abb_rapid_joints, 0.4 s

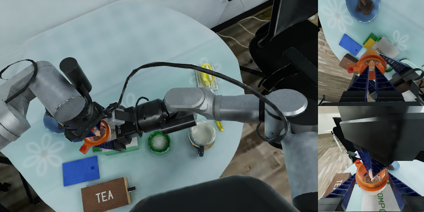R joints -72 -38 83 -83 13 -21 -13, 382 156 176, 4 96 -28, 100 -4 -1, 86. L joints -81 59 -63 -98 90 89 -10, 383 156 188, 1 -1 -100, 65 -76 1, 18. Camera 148 7 867, 37 -9 -92, -23 -97 0
T_ROB_R: MoveAbsJ [-72.0,-38.3,82.7,-83.1,13.0,-21.3,-12.8], vmax, fine, tool0;
T_ROB_R: g_MoveTo 86.1;
T_ROB_L: MoveAbsJ [-80.5,59.1,-63.5,-98.2,89.9,88.7,-9.8], vmax, fine, tool0;
T_ROB_L: g_MoveTo 17.7;

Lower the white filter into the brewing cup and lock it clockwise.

T_ROB_R: MoveAbsJ [-72.3,-38.2,82.6,-83.1,13.1,-21.5,-12.9], vmax, fine, tool0;
T_ROB_R: g_MoveTo 71.8;
T_ROB_L: MoveAbsJ [-80.3,59.6,-63.5,-98.7,90.0,88.7,-9.7], vmax, fine, tool0;
T_ROB_L: g_MoveTo 32.6;
